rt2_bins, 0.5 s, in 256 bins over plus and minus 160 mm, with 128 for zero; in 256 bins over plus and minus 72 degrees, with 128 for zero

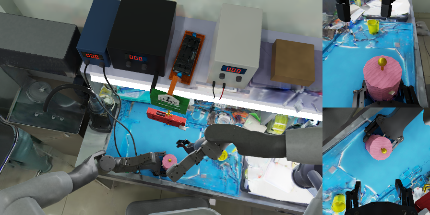R 330 -66 180, 12 24 -96, 74 62 25, 68. L 317 -6 67, 0 -93 -37, -100 0 0, 57. Camera 127 42 1163, 37 -3 -93, -8 -100 0

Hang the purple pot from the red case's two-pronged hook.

0 145 91 141 144 117 129 13 164 105 152 119 143 156 90
